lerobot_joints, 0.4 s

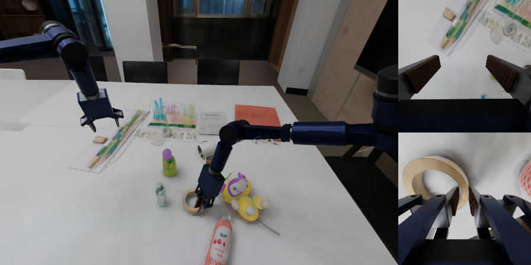R joints -9 81 -52 111 61 113, 419 -14 30, -13 27 -95, -90 -43 0, 16. L joints -12 43 -73 92 -80 114, 619 337 265, 35 15 -92, 38 -92 0, 75. Torso joints 35. Base. Camera 19 1 688, 80 -2 -60, -3 -100 0
{"right_j1.pos": -8.9, "right_j2.pos": 81.3, "right_j3.pos": -52.0, "right_j4.pos": 111.1, "right_j5.pos": 61.3, "right_j6.pos": 112.8, "right_grip.pos": 22, "left_j1.pos": -11.6, "left_j2.pos": 42.8, "left_j3.pos": -72.5, "left_j4.pos": 92.4, "left_j5.pos": -79.6, "left_j6.pos": 114.4, "left_grip.pos": 100, "t1.pos": 35.2, "forward.pos": 0.0, "left.pos": 0.0, "turn_left.pos": 0.0}

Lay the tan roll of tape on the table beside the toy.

{"right_j1.pos": -9.1, "right_j2.pos": 81.5, "right_j3.pos": -51.8, "right_j4.pos": 111.0, "right_j5.pos": 61.1, "right_j6.pos": 112.6, "right_grip.pos": 48, "left_j1.pos": -11.6, "left_j2.pos": 42.8, "left_j3.pos": -72.5, "left_j4.pos": 92.4, "left_j5.pos": -79.6, "left_j6.pos": 114.4, "left_grip.pos": 100, "t1.pos": 35.2, "forward.pos": 0.0, "left.pos": 0.0, "turn_left.pos": 0.0}
